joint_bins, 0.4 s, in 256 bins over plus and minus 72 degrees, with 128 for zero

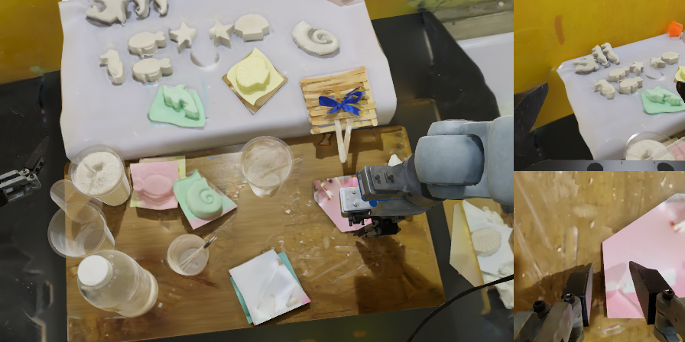R joints 55 54 -128 110 59 -12 -24, 358 -162 23, -4 25 -97, 99 12 0, 33. L joints 98 -63 -73 -134 -38 36 26, 424 342 274, 93 -23 -27, -25 -97 -2, 101. Camera 131 -4 910, 34 2 -94, 1 -100 -1

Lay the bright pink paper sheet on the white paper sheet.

125 129 128 127 127 129 130 85 128 128 128 128 128 128 128 255
